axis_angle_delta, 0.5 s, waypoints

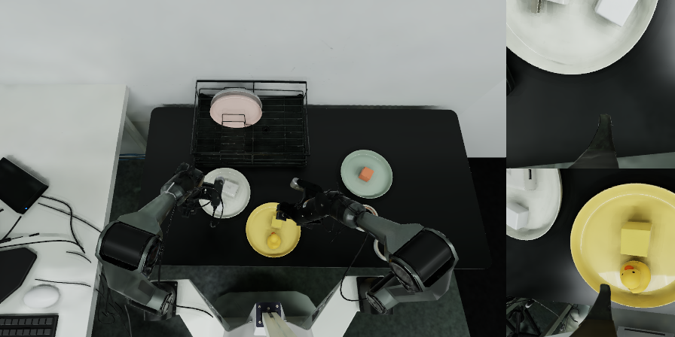R 212 -72 136, 2 38 -93, -24 -90 -37, 61. L 282 227 132, 1 17 -98, -98 18 2, 60. Camera 30 40 1094, 34 -1 -94, -3 -100 0

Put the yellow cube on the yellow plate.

right position: -0.4 -0.5 0.1; rotation: -0.61 0.77 -0.19 0.5; gripper: 6.2
left position: 0.0 0.0 0.0; rotation: -0.57 0.40 0.72 0.1; gripper: 6.0
